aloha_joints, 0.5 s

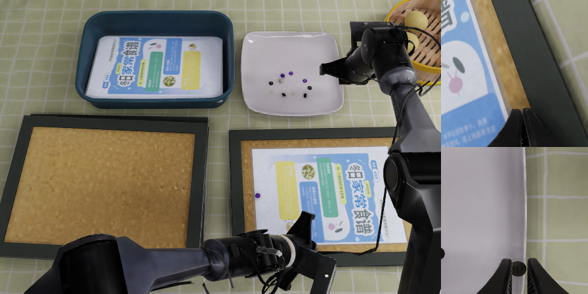R joints 2 133 -117 -1 59 2, 545 -272 60, 32 2 -95, 2 -100 -2, 9. L joints -72 119 -74 7 14 38, 171 -179 25, 20 -55 -81, -86 30 -41, 0. Camera 3 -7 866, 41 1 -91, 2 -100 0
[-1.262, 2.070, -1.292, 0.126, 0.241, 0.666, 0.00, 0.026, 2.330, -2.048, -0.010, 1.034, 0.041, 0.09]

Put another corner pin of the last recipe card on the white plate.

[-1.261, 2.080, -1.296, 0.119, 0.264, 0.674, 0.01, 0.104, 2.501, -2.339, -0.014, 1.075, 0.023, 0.00]
